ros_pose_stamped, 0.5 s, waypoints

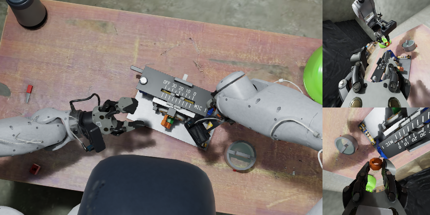R 370 -153 184, 1 5 -100, 75 66 4, 35. L 312 67 264, 27 -95 17, -72 -32 -62, 47. Camera 181 -15 1303, 15 2 -99, 15 -99 0
right_pose: {position: {x: 0.3698, y: -0.1533, z: 0.1845}, orientation: {x: -0.412, y: -0.911, z: -0.025, w: 0.005}}
right_gripper: {position: 0.0347}
left_pose: {position: {x: 0.3121, y: 0.0670, z: 0.2637}, orientation: {x: 0.357, y: -0.535, z: 0.730, w: 0.232}}
left_gripper: {position: 0.0470}

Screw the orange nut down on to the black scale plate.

right_pose: {position: {x: 0.3571, y: -0.0623, z: 0.2108}, orientation: {x: -0.439, y: -0.897, z: -0.043, w: 0.002}}
right_gripper: {position: 0.0000}
left_pose: {position: {x: 0.3130, y: 0.0627, z: 0.2564}, orientation: {x: 0.443, y: -0.456, z: 0.703, w: 0.318}}
left_gripper: {position: 0.0455}
